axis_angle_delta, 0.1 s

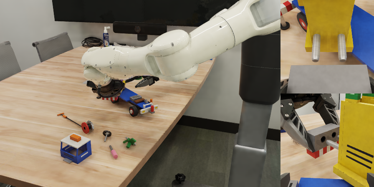R 491 -20 100, 49 83 -25, 86 -51 1, 69. L 550 91 88, 16 -69 -71, -97 -22 -1, 62. Camera 47 1043 529, 33 -86 -38, -93 -36 -1

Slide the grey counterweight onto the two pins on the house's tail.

right position: 0.0 0.0 0.0; gripper: 7.0
left position: 0.2 -0.5 0.0; rotation: -0.60 -0.22 -0.77 0.6; gripper: 5.0
